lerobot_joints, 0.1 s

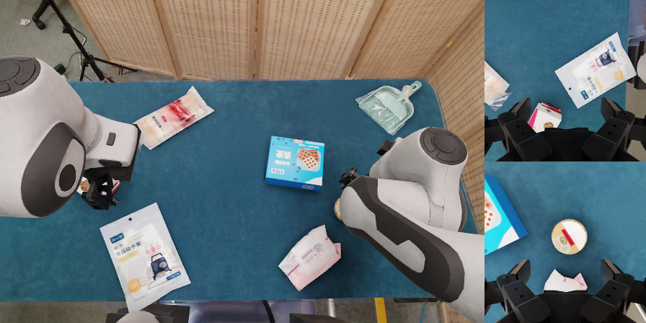R joints 8 -17 -17 -162 -7 147 -16, 367 -290 156, 2 2 -100, -51 -86 -3, 85. L joints 0 -40 1 -154 1 113 46, 329 259 307, -2 0 -100, -100 0 2, 85. Camera 140 -8 904, 38 3 -92, 7 -100 0
{"right_j1.pos": 8.4, "right_j2.pos": -16.9, "right_j3.pos": -16.6, "right_j4.pos": -161.9, "right_j5.pos": -6.6, "right_j6.pos": 146.6, "right_j7.pos": -16.4, "right_grip.pos": 100, "left_j1.pos": 0.4, "left_j2.pos": -39.9, "left_j3.pos": 0.8, "left_j4.pos": -154.3, "left_j5.pos": 0.7, "left_j6.pos": 113.4, "left_j7.pos": 45.9, "left_grip.pos": 100}

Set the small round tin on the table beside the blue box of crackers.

{"right_j1.pos": 14.1, "right_j2.pos": 0.0, "right_j3.pos": -21.6, "right_j4.pos": -160.6, "right_j5.pos": 0.2, "right_j6.pos": 160.7, "right_j7.pos": -43.5, "right_grip.pos": 100, "left_j1.pos": 0.4, "left_j2.pos": -39.9, "left_j3.pos": 0.8, "left_j4.pos": -154.3, "left_j5.pos": 0.7, "left_j6.pos": 113.4, "left_j7.pos": 45.9, "left_grip.pos": 100}
